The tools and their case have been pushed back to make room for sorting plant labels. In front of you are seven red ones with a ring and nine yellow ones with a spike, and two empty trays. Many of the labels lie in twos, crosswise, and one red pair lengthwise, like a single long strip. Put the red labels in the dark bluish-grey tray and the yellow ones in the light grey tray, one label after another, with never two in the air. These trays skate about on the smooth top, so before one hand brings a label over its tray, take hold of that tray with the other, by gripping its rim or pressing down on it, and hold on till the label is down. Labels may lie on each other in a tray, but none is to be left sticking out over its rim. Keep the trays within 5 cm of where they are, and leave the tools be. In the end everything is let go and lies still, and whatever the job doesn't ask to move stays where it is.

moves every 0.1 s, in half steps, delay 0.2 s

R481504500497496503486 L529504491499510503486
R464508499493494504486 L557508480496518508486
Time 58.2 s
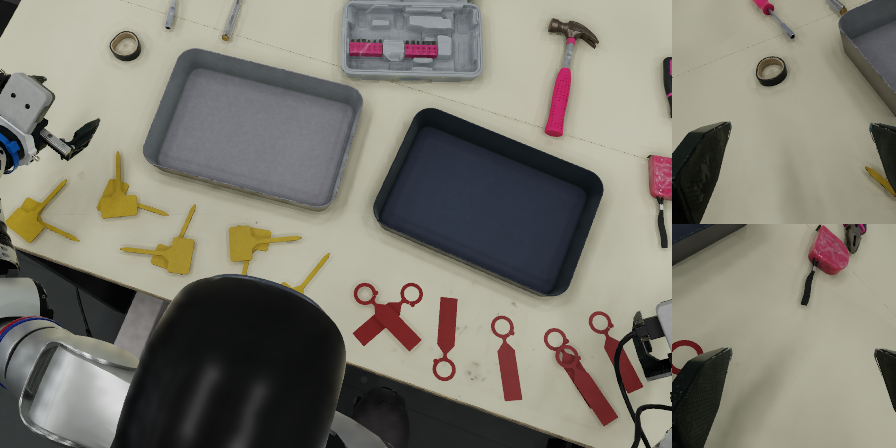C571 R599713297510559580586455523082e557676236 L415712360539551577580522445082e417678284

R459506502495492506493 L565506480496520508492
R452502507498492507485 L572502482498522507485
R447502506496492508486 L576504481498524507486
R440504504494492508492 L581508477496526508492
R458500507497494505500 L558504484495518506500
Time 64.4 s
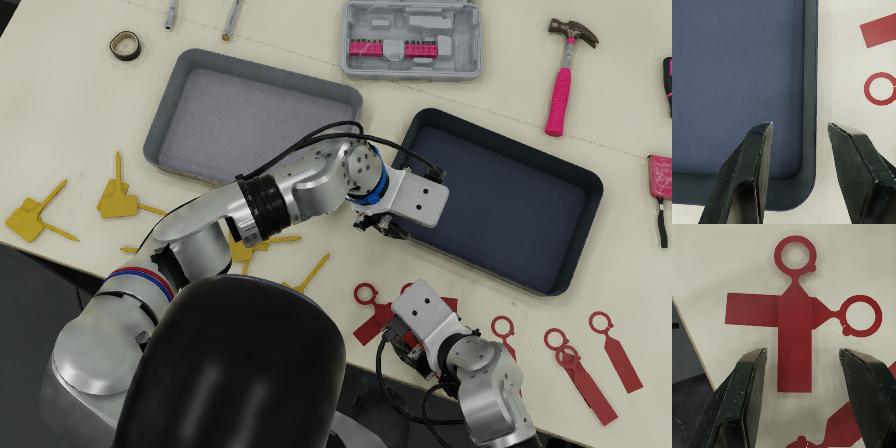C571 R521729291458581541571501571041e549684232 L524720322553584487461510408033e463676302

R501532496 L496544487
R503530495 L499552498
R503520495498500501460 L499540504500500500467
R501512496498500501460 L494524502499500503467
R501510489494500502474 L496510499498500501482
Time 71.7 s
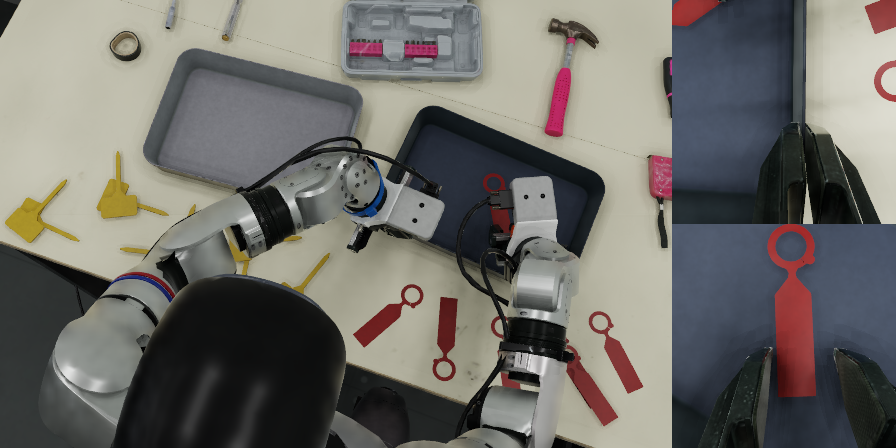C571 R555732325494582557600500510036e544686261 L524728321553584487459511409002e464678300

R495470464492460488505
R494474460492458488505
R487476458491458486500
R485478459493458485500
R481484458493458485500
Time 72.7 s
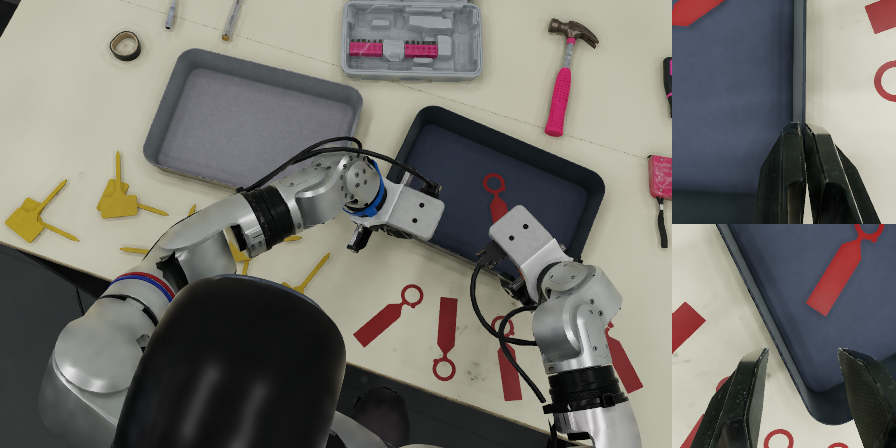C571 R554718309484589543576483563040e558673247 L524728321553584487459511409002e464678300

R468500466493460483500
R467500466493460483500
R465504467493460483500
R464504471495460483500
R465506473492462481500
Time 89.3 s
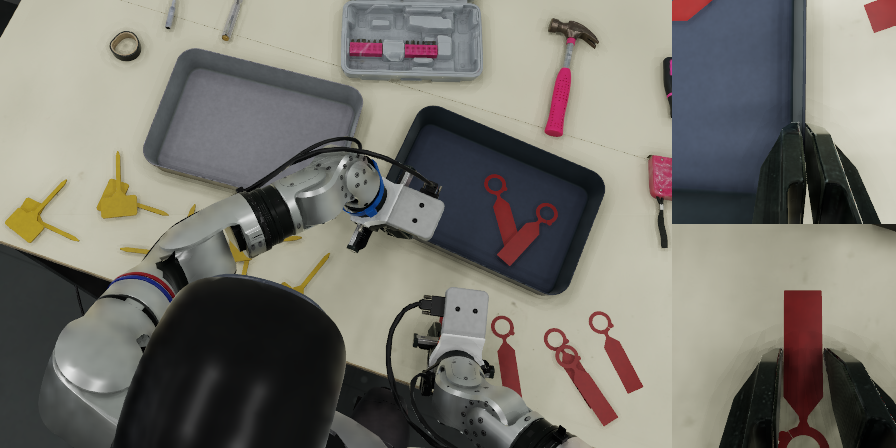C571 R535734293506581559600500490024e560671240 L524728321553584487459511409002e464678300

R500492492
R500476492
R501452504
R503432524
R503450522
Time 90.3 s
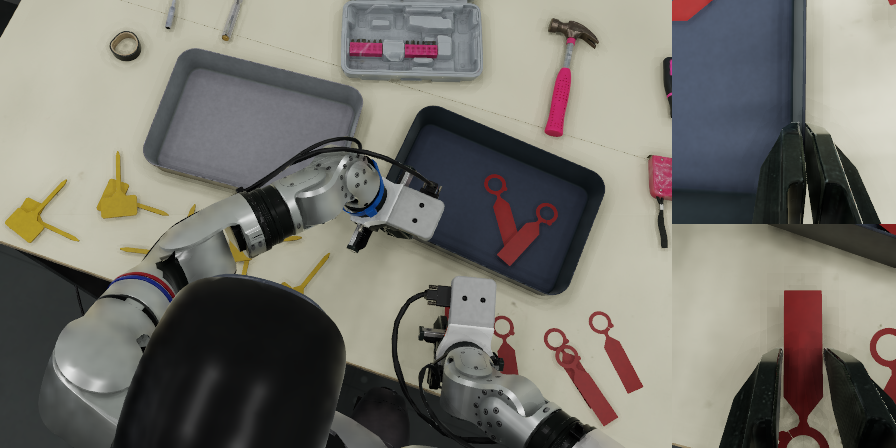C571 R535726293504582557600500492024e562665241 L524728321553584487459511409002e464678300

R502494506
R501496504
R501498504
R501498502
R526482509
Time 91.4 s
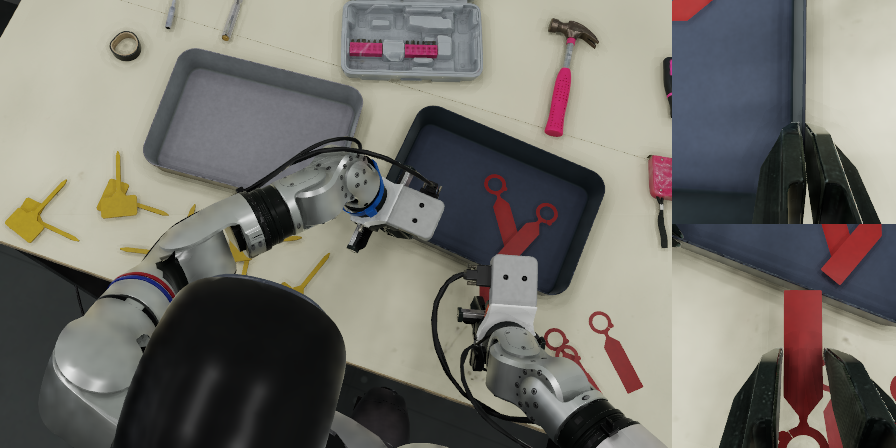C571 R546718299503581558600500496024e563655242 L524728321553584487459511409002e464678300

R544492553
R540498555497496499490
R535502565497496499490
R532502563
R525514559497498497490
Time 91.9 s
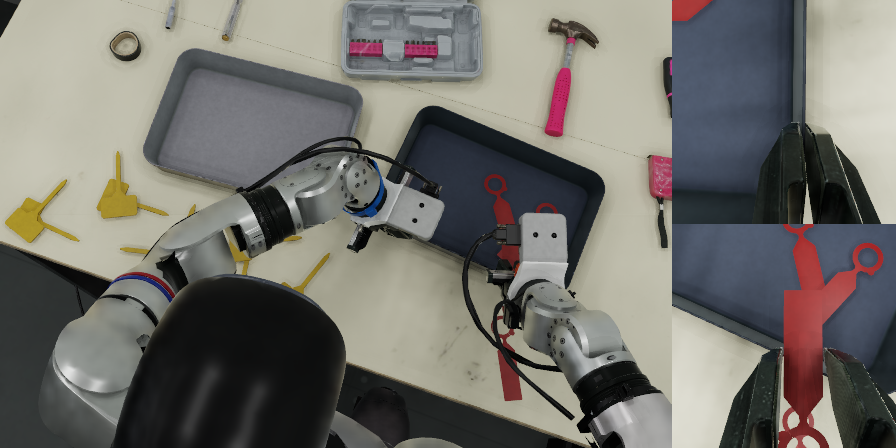C571 R552716311498581558600502501024e563657248 L524728321553584487459511409002e464678300

R513520563497496497490
R510518553
R503528543498500494490
R491536538499498496490
R485534538
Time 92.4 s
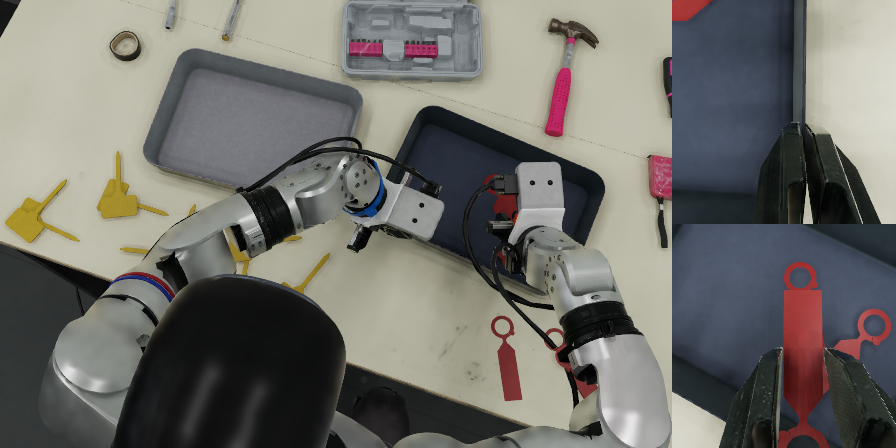C571 R553719325495582557600502505024e559663261 L524728321553584487459511409002e464678300

R494528527
R495526516501500496490
R494522514
R497520509
R496516508
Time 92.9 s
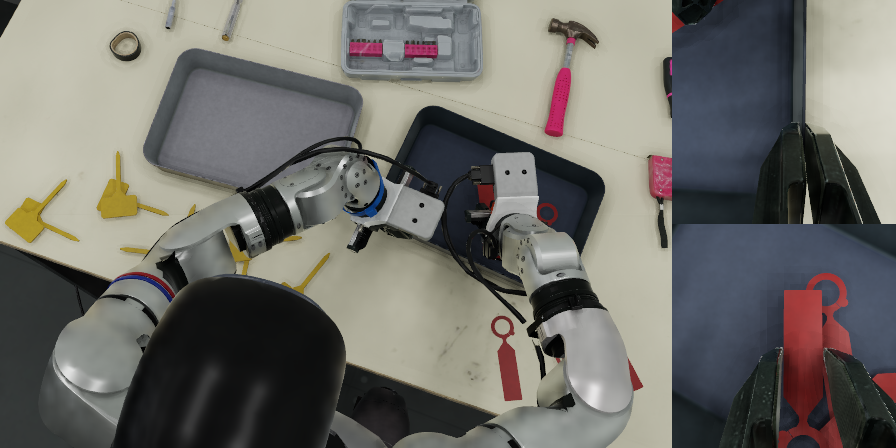C571 R548727330494582556600502507024e555668267 L524728321553584487459511409002e464678300

R498514507
R498514507501500497490
R498514507
R498514507
R499510504
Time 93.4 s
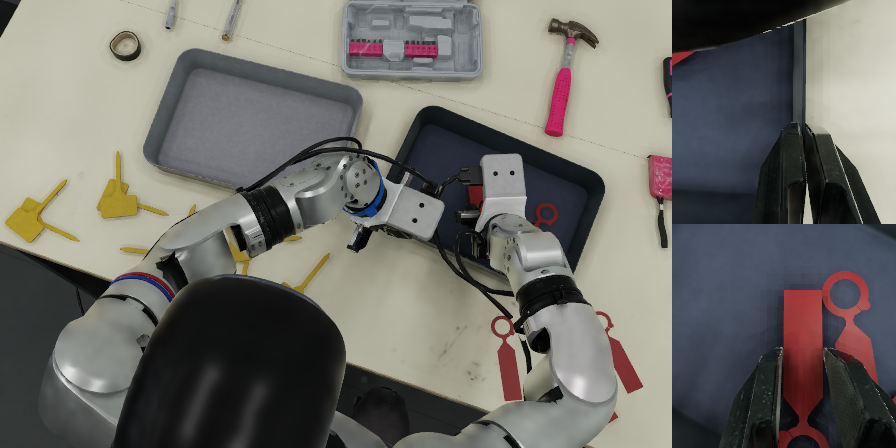C571 R546731331495582557600501508024e552670269 L524728321553584487459511409002e464678300

R503504503501500497514
R503500503502498499513
R503500503500498500510
R503500503
R507500502
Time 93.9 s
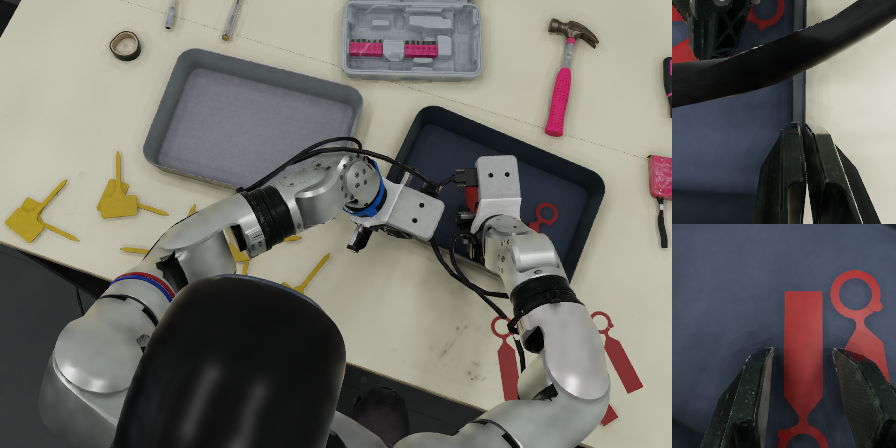C571 R545732332495582557600501508034e551671269 L524728321553584487459511409002e464678300

R501498504
R501496502
R501498502
hold
hold
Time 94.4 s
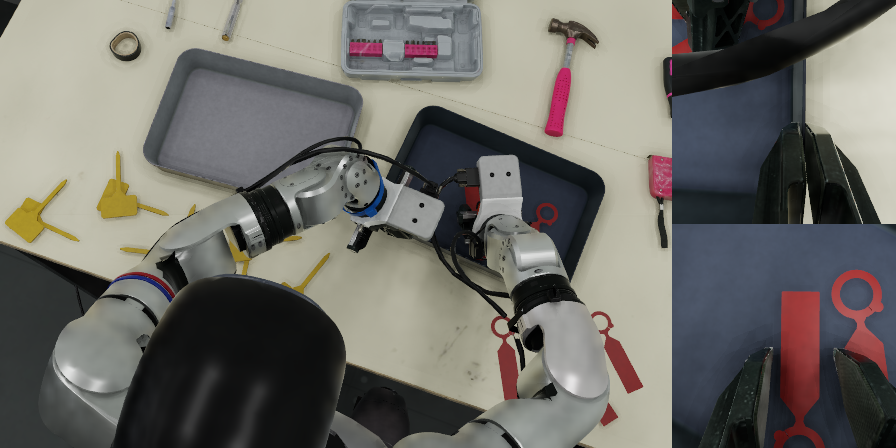C571 R545733332494582557600501508035e552671269 L524728321553584487459511409002e464678300

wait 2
R512476490
R525454478
R526442456498500501500
R520444443497498503500
R514460431495498506506
R509472426495498506506
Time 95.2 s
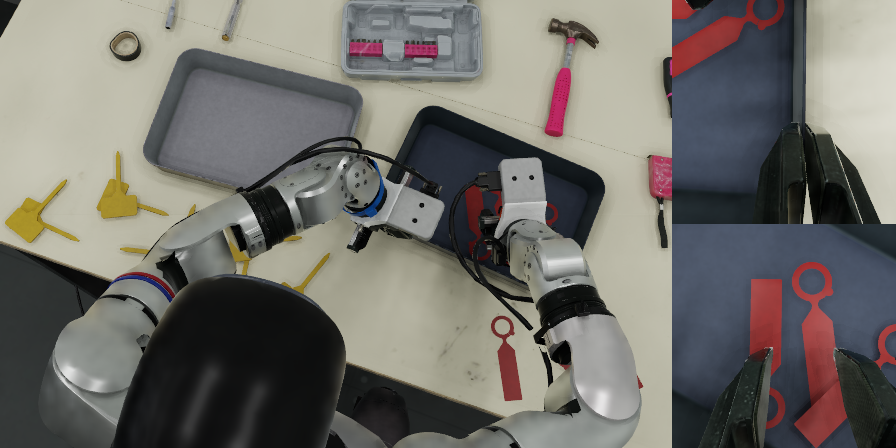C571 R552725327497583556600498508035e557666264 L524728321553584487459511409002e464678300

R502482439497498505500
R500484439497498505500
R501488435
R503490434499500504500
R495494437499498504500
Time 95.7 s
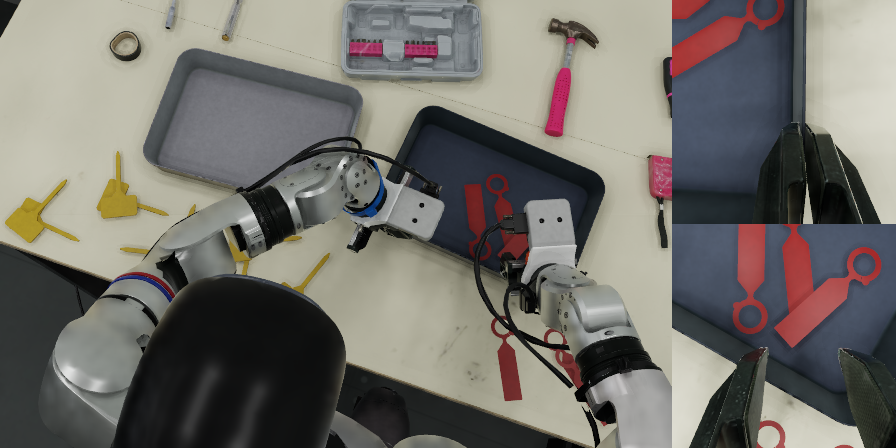C571 R557720310497586552600498509040e563658251 L524728321553584487459511409002e464678300

R494498433
R494500435499498504500
R489506436499498504500
R487514439497500503500
R488518441
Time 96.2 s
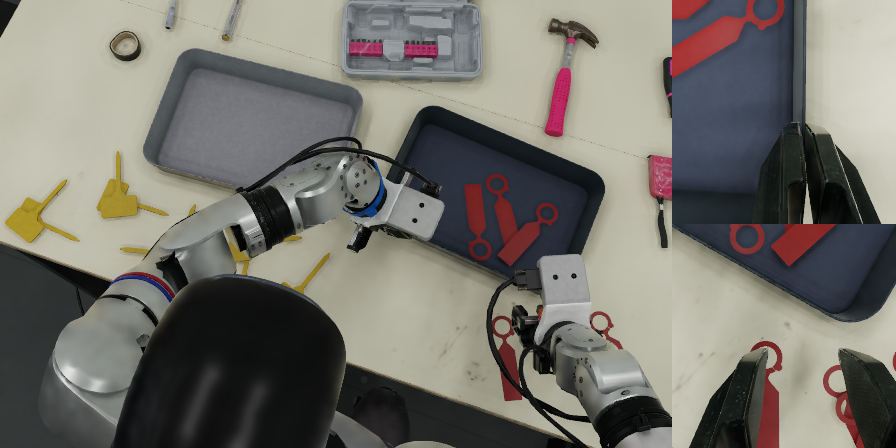C571 R558720295496586550600500509040e563650240 L524728321553584487459511409002e464678300

R491512459
R492516467498500501500
R491520471
R493522471
R492520473496500499500
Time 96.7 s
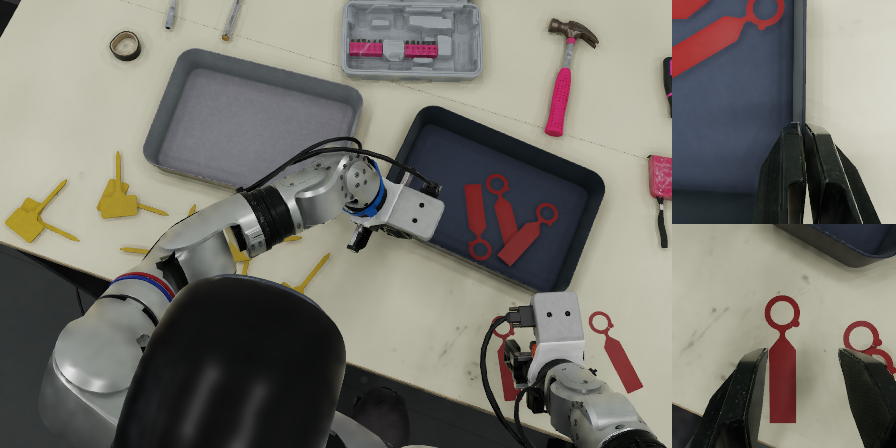C571 R556722285494587549600501509040e563646236 L524728321553584487459511409002e464678300

R493518477
R493518477
R494518475
R494518475
R493516477
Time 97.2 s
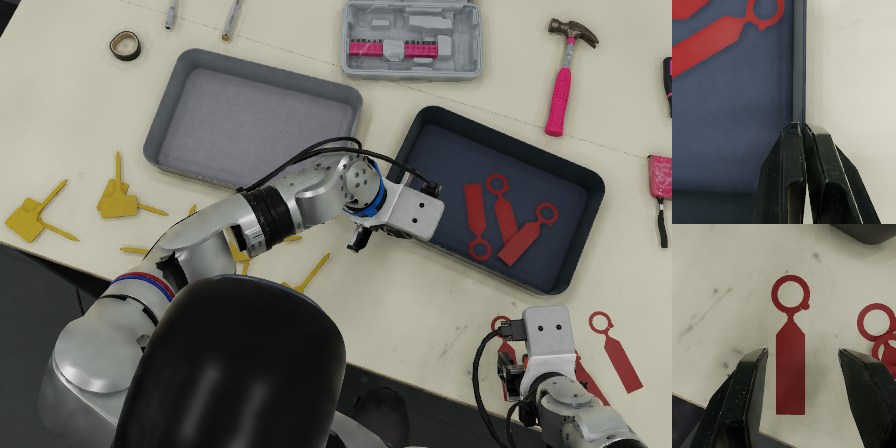C571 R555725282495587549600501510040e563647236 L524728321553584487459511409002e464678300

R495512483
R497508484
R498506486
R498506486
R500506485494502500500
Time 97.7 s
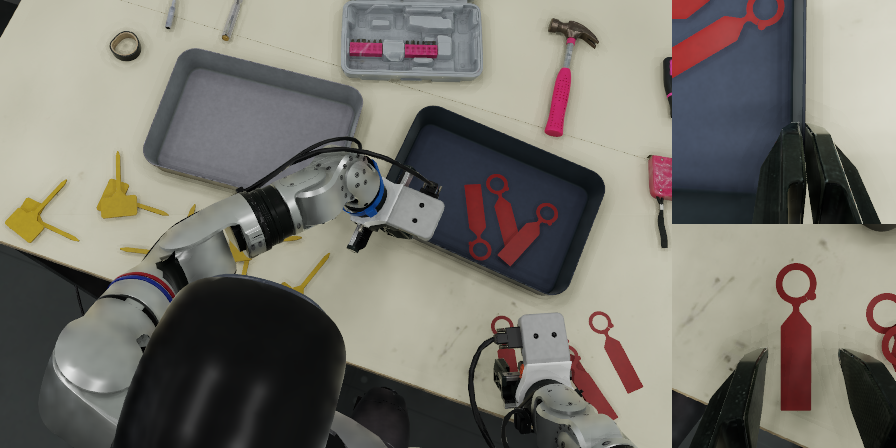C571 R554727281495587549600501510040e563648236 L524728321553584487459511409002e464678300

R500506485494502500500
R500506487
R501504491
R501502496
hold
hold
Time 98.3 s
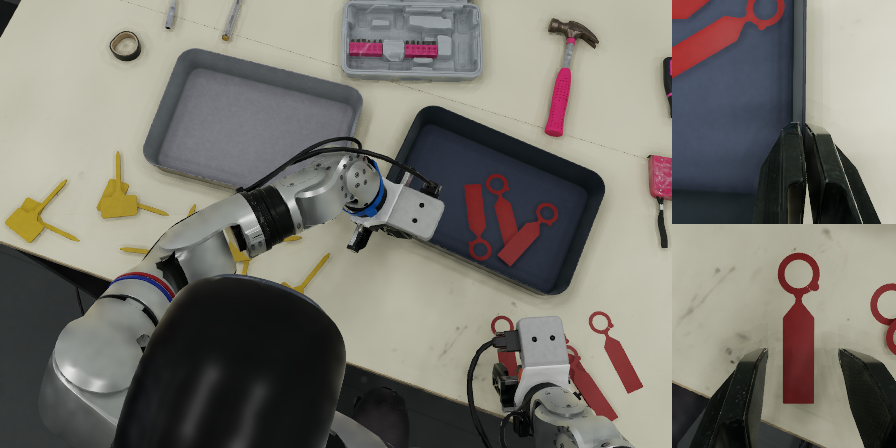C571 R554727280495588547600501510040e563648235 L524728321553584487459511409002e464678300

hold
hold
R500520500
R497542499500498500500
R504544499
R508530500
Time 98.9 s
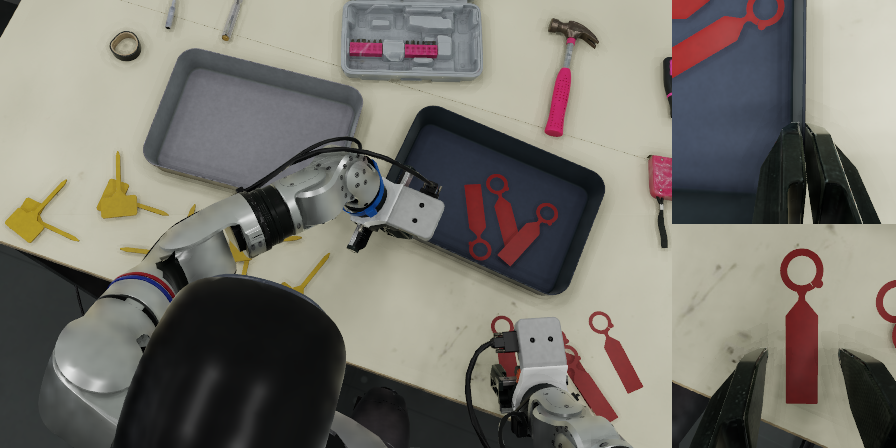C571 R553729279494588547600502509040e563649236 L524728321553584487459511409002e464678300

R508514500501498497460
R502508499500498500460
R496506495499498503475
R494508494499498503477
R494508494499498503477
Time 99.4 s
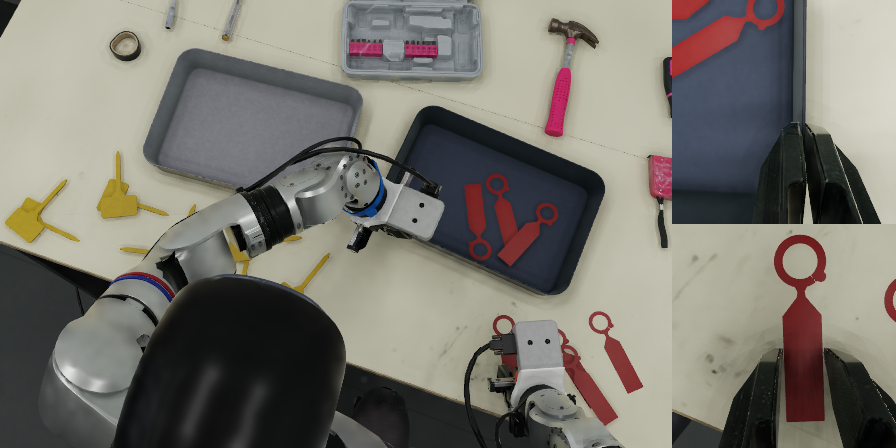C571 R554734280496588548600500509024e563654236 L524728321553584487459511409002e464678300

R494506495498498501477
R494492494
R494476494
R492452496
R495436504
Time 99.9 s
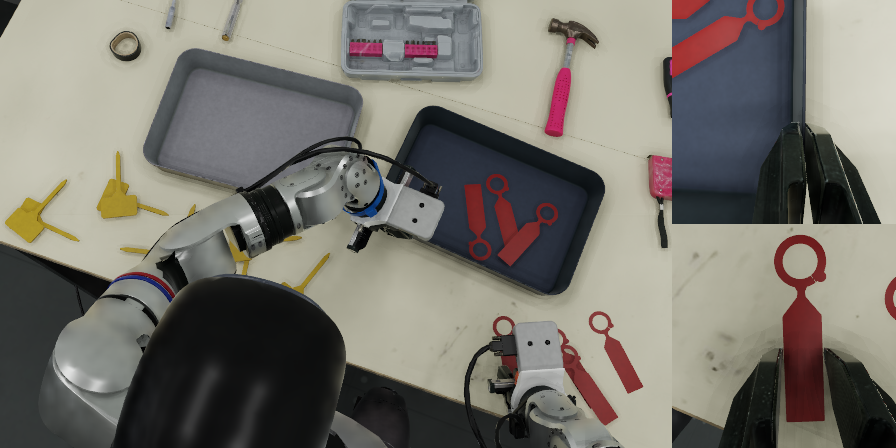C571 R554733279496588547599500510024e563653236 L524728321553584487459511409002e464678300

R493452511
R491478511
R492494509
R499494509
R499494509
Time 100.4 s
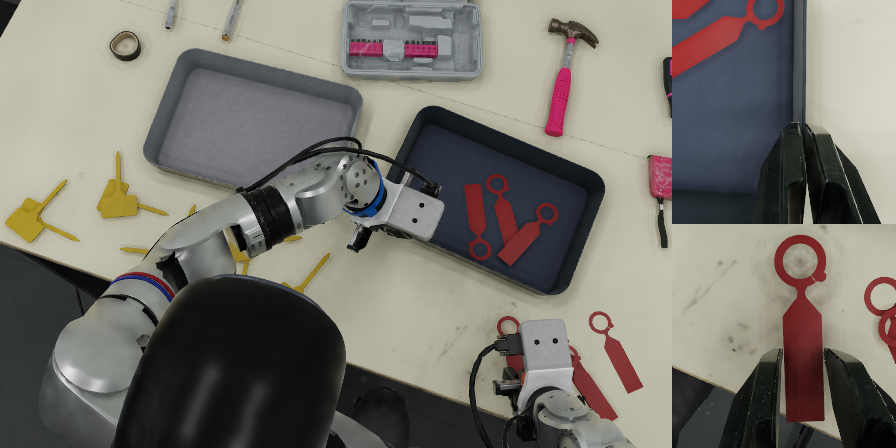C571 R554725278495589546599500510024e562645235 L524728321553584487459511409002e464678300

R499494509
R500496506
R501498504
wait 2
R503480518500498500490
R507460536500494500490
R510458553498492501490
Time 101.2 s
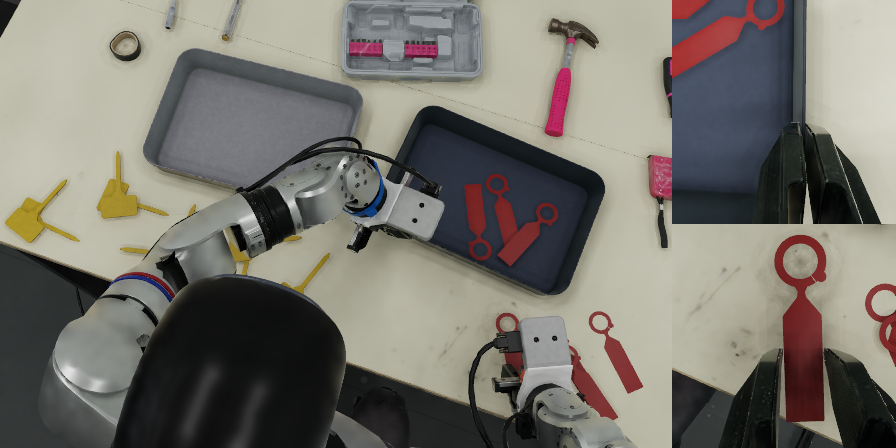C571 R554724280495588547599500511024e562645235 L524728321553584487459511409002e464678300

R507470563496492501490
R511482555496494501490
R517488555496496499490
R522492564497496499490
R521494567497494497490
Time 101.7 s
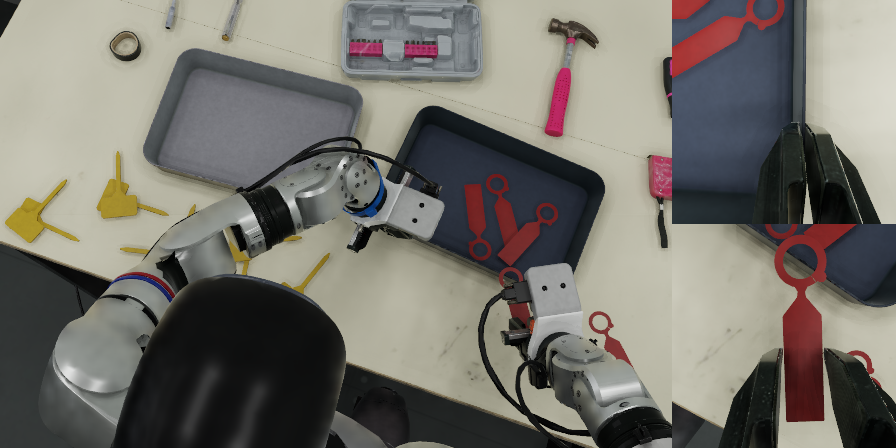C571 R554717293490588547598502517024e563647239 L524728321553584487459511409002e464678300

R527502567498494494490
R528506571498494494490
R528508565498496494490
R529524554496498495490
R527536546498498494490
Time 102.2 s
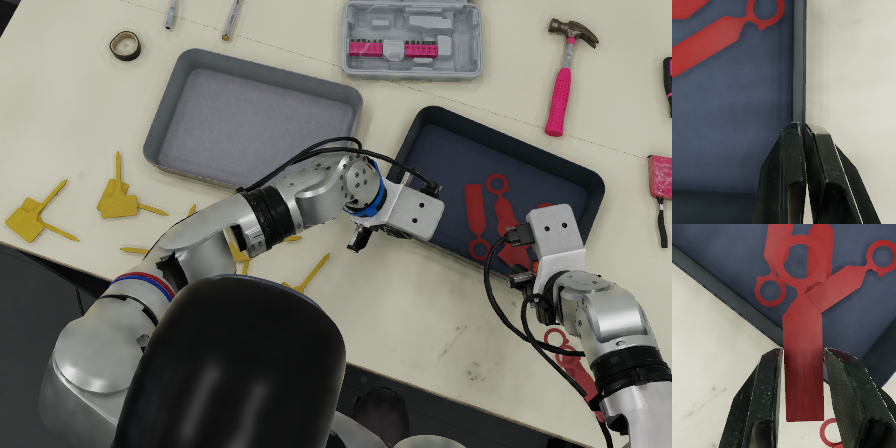C571 R556717309486587547597503524024e563656250 L524728321553584487459511409002e464678300

R523532539500496494490
R520528525502498493490
R515528516501498496490
R510526512
R509524508
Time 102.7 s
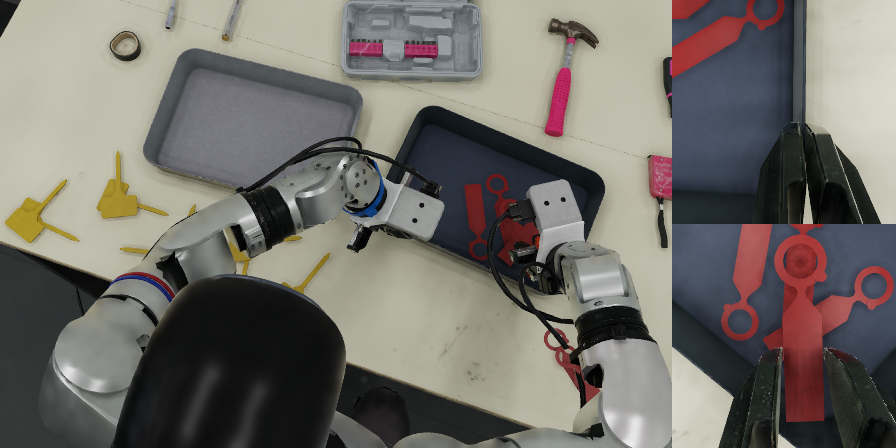C571 R558724317486588545597502526024e560662260 L524728321553584487459511409002e464678300

R508518506
R504516507501498497490
R504514507
R504514507
R506514505
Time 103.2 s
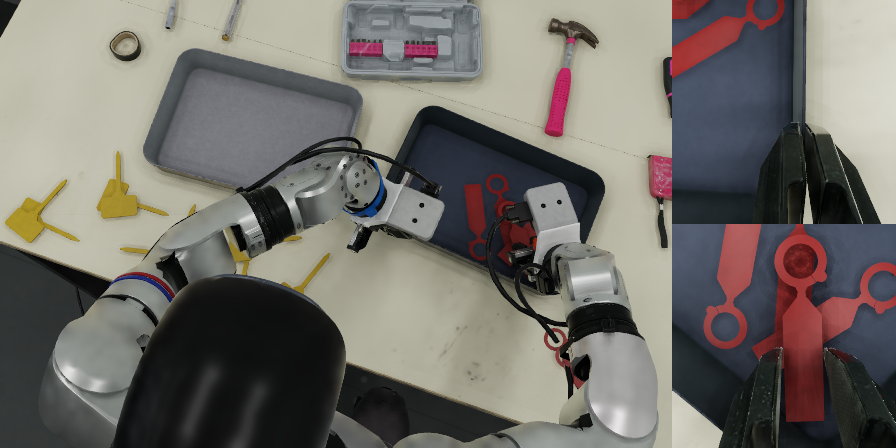C571 R559729318486588545596502527024e558665262 L524728321553584487459511409002e464678300

R503510503
R503504503501498497514
R503500503501498497513
R501498504501498497510
hold
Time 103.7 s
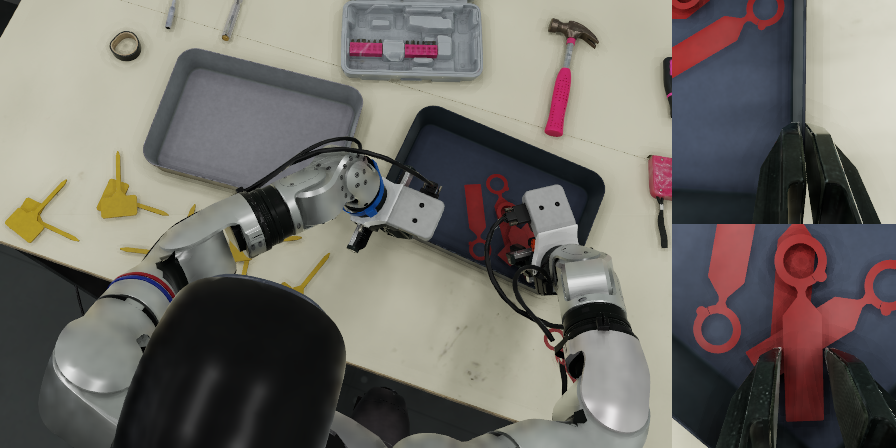C571 R559732318486588545596502527030e558666262 L524728321553584487459511409002e464678300

hold
hold
hold
hold
hold
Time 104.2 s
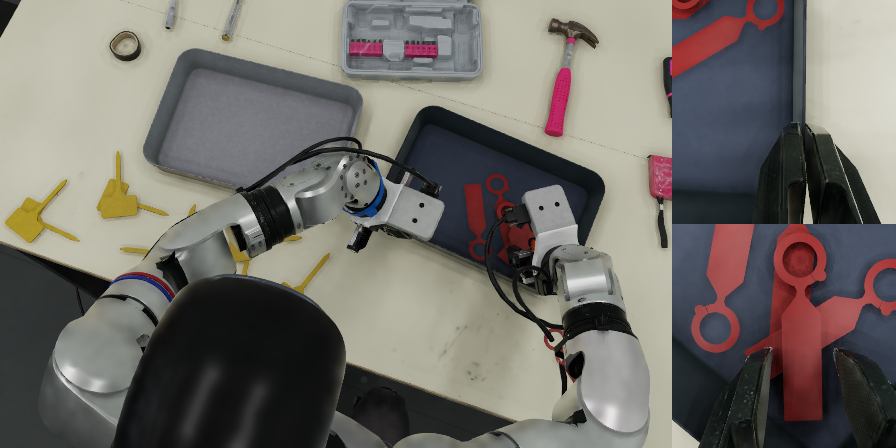C571 R560732318486588545596501527035e558666262 L524728321553584487459511409002e464678300

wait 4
R505476488498498501500
R509450476498496501500
R514436456496492501500
R510438445497488503500
R512454436497486503505
R512472429495486504505
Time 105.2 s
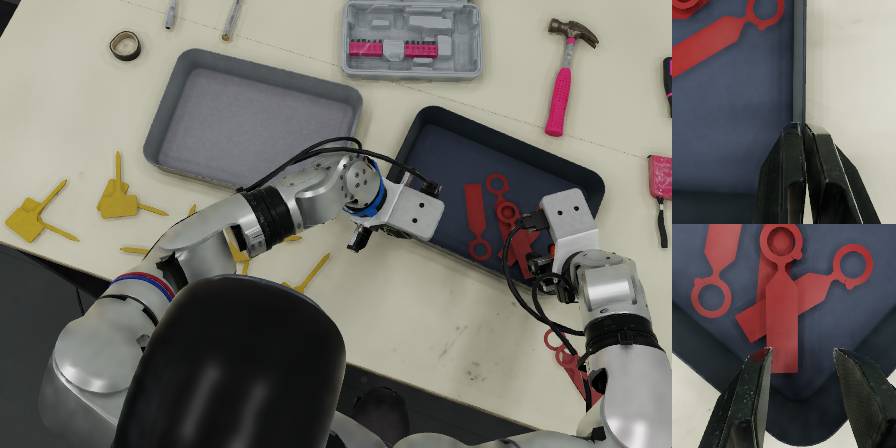C571 R565723313488589543595498530035e561660257 L524728321553584487459511409002e464678300

R509484443497488505500
R514490443499488503500
R519498433497488503500
R524500434498488501500
R524506436498488501500
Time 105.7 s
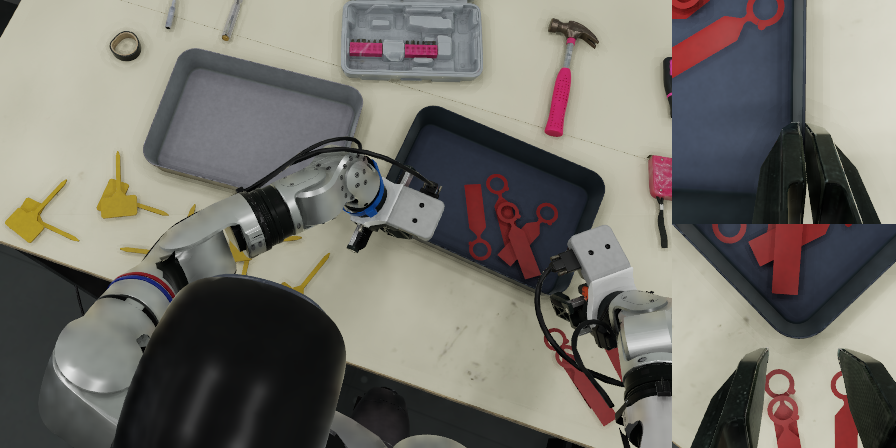C571 R569717298484590540593501537040e564652246 L524728321553584487459511409002e464678300

R525510432497488499500
R527510433496490499500
R531516432495490497500
R532522434495492497500
R534522433497492497500
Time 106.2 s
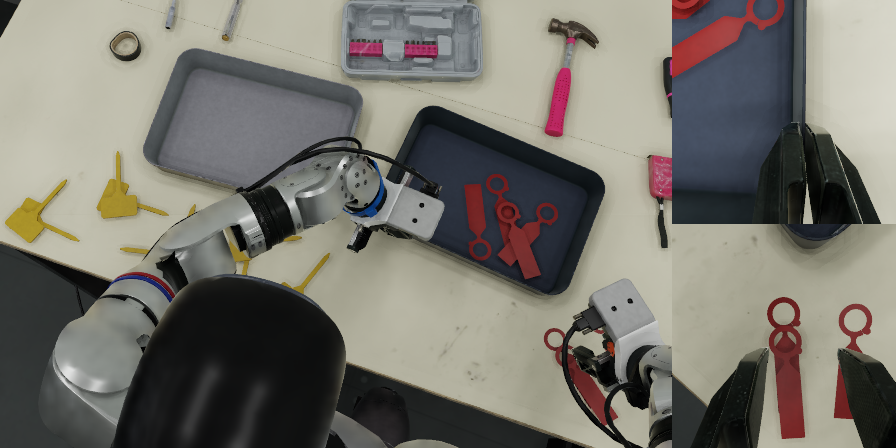C571 R574719284480591536589502545040e563648239 L524728321553584487459511409002e464678300

R526512454
R522512462497496497500
R518516463
R519520459493498498500
R516518464
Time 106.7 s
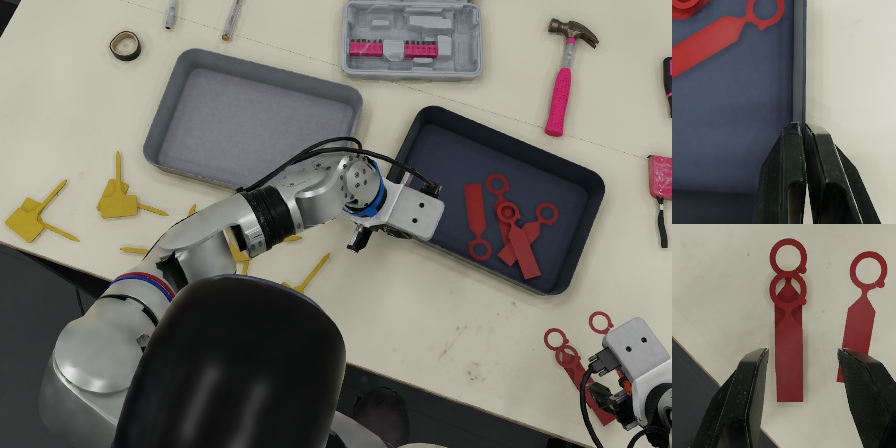C571 R579723275479591535587501550040e563649238 L524728321553584487459511409002e464678300

R515514468
R513512469496500499500
R514512471
R512512471496500499500
R514512471495500497500
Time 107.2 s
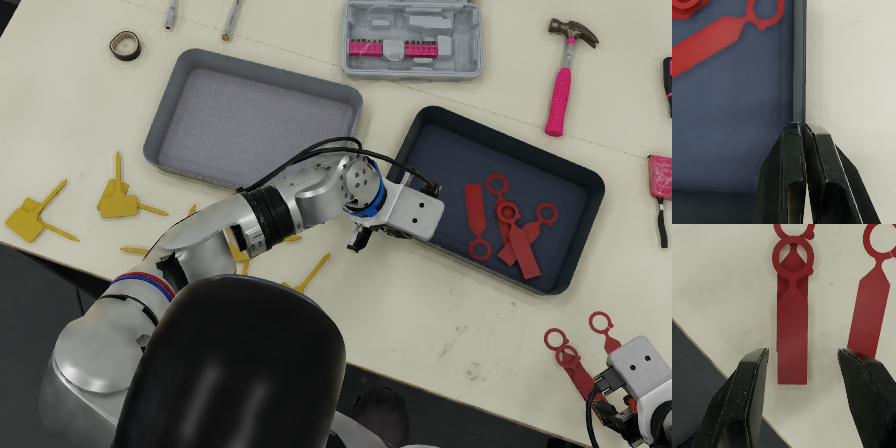C571 R581726271478592534585501552040e563651237 L524728321553584487459511409002e464678300

R512510471495500497500
R509506476493502498500
R506504479494502500500
R505504482494502500500
R507502483
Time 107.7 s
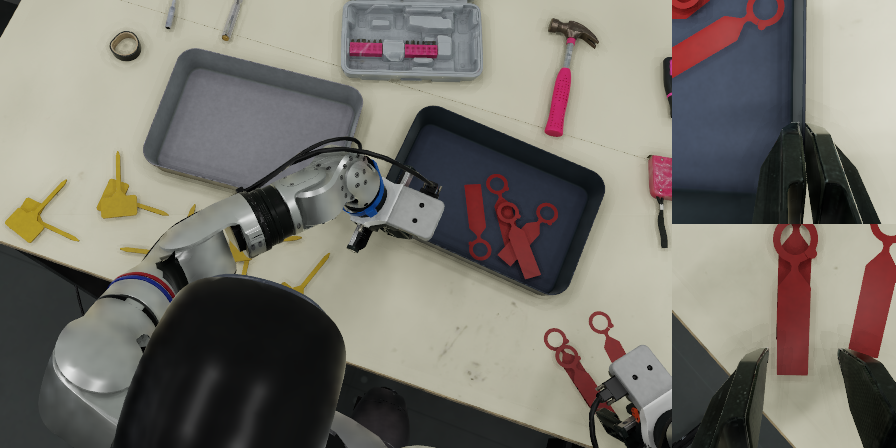C571 R582727269478592533585501553040e563653237 L524728321553584487459511409002e464678300

R507502483
R506502486
R503500491
R503500495
hold
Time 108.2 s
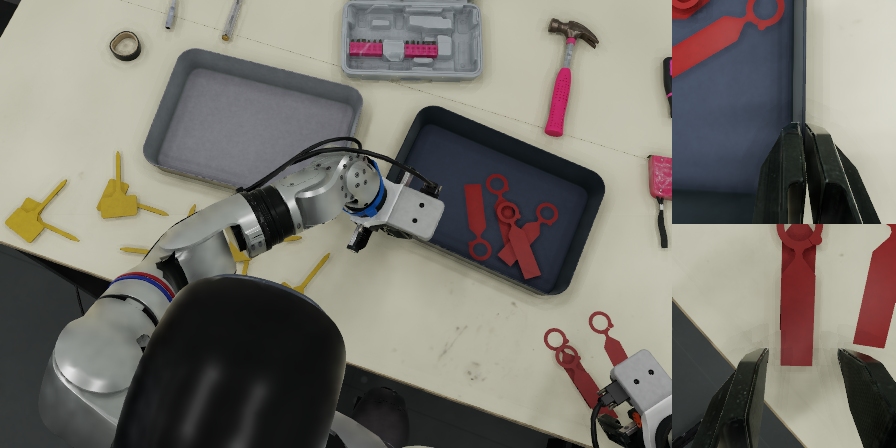C571 R583727267479593531585502553040e563653237 L524728321553584487459511409002e464678300

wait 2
R501520496
R501540491
R504540492
R505528496
R506512498501500497460
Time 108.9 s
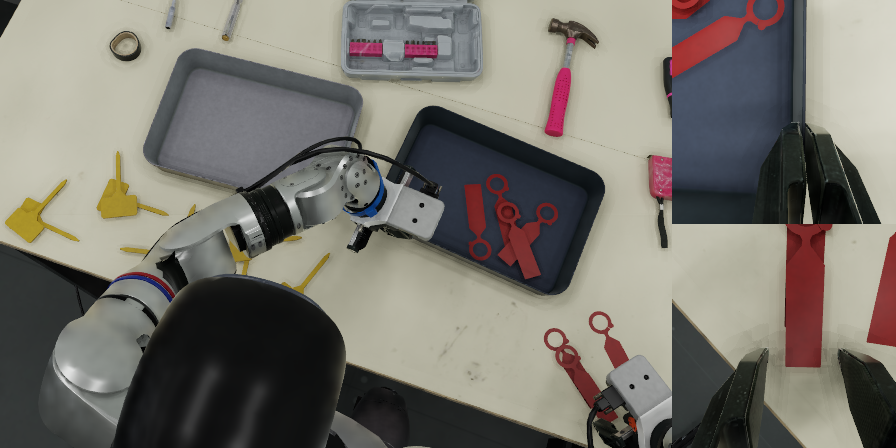C571 R582732266478592531585503553040e563656237 L524728321553584487459511409002e464678300

R502506499499500498460
R496504499500498500475
R496506499498498501480
R494504500499498503480
R496504499499500503480
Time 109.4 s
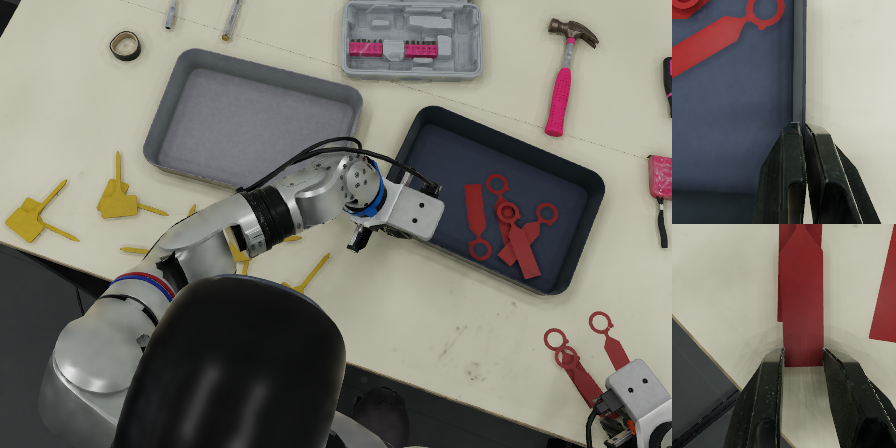C571 R583734266479593532585501553021e563659238 L524728321553584487459511409002e464678300

R496488499
R496472499
R490452509
R490438522
R489456524
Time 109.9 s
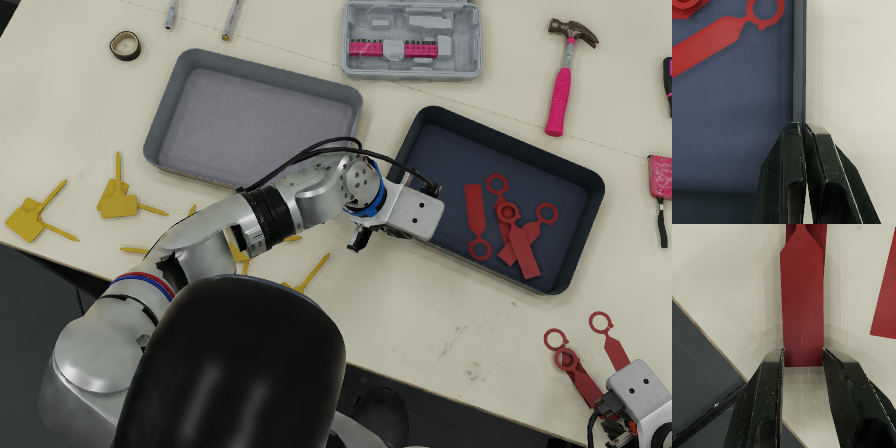C571 R583731265479593529584502554021e563656237 L524728321553584487459511409002e464678300

R489480520
R495494512
R502492512
R502492512
R504492511
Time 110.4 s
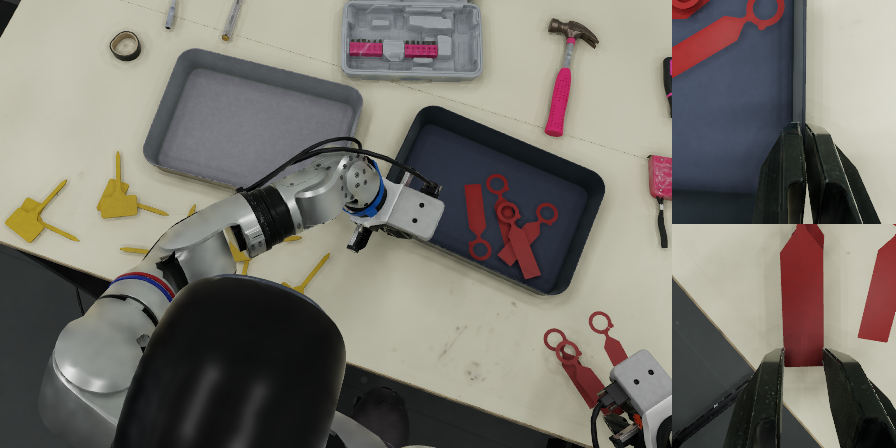C571 R582725266478593528584503553021e563650237 L524728321553584487459511409002e464678300

R502494508
R502494506
R501496504
hold
hold
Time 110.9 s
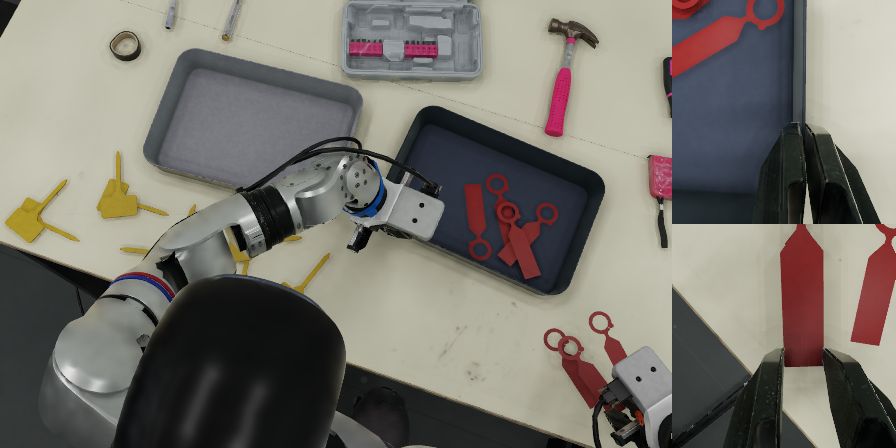C571 R582724267479593530585502553021e563650237 L524728321553584487459511409002e464678300

hold
R491484524500502500490
R483468545500506500490
R473468563500508500490
R468482566498508501490
R468488566496506501490
